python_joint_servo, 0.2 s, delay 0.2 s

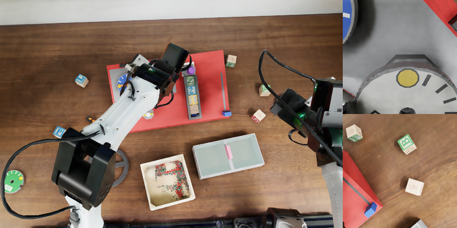R joints -7 62 62 -54 0 33, 289 -286 230, 60 -7 -80, -50 -82 -30, 88. L joints -31 113 92 -45 -18 -77, 433 51 122, 48 6 -88, 71 -62 34, 68. Camera 34 36 895, 36 -2 -93, -4 -100 1
right.servo_j([-0.118, 1.089, 1.088, -0.936, 0.002, 0.569])
right.gripper.move(0.088)
left.servo_j([-0.549, 1.976, 1.604, -0.779, -0.312, -1.352])
left.gripper.move(0.068)

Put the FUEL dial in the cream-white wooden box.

left.servo_j([-0.558, 1.925, 1.569, -0.759, -0.322, -1.347])
left.gripper.move(0.028)
